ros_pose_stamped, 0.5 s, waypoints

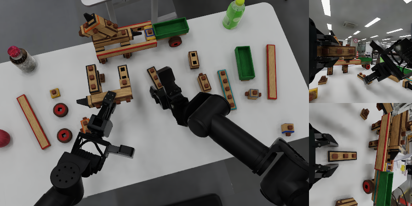R 582 -62 20, 69 16 -71, 21 -98 -1, 50. L 535 110 164, 84 -55 -3, -5 -3 -100, 31. Camera 239 46 1045, 27 -7 -96, -25 -97 0
right_pose: {position: {x: 0.5821, y: -0.0620, z: 0.0204}, orientation: {x: -0.920, y: -0.098, z: -0.377, w: 0.044}}
right_gripper: {position: 0.0496}
left_pose: {position: {x: 0.5354, y: 0.1102, z: 0.1640}, orientation: {x: -0.356, y: 0.623, z: -0.621, w: 0.315}}
left_gripper: {position: 0.0313}

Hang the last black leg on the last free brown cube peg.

right_pose: {position: {x: 0.5881, y: -0.0640, z: 0.0177}, orientation: {x: -0.918, y: -0.099, z: -0.381, w: 0.041}}
right_gripper: {position: 0.0000}
left_pose: {position: {x: 0.5353, y: 0.1101, z: 0.1638}, orientation: {x: -0.356, y: 0.623, z: -0.621, w: 0.315}}
left_gripper: {position: 0.0000}
